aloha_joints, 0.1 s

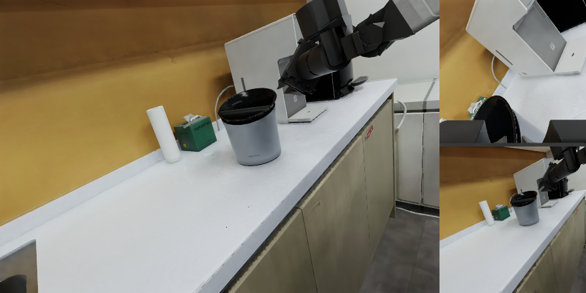R joints 4 98 74 13 39 53, 529 -47 191, 80 -59 -16, -50 -50 -71, 20. Camera 204 451 279, 76 -57 -32, -65 -71 -28
[0.063, 1.719, 1.291, 0.226, 0.687, 0.929, 0.26]

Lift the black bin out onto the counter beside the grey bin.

[0.031, 1.769, 1.322, 0.268, 0.649, 0.915, 0.27]
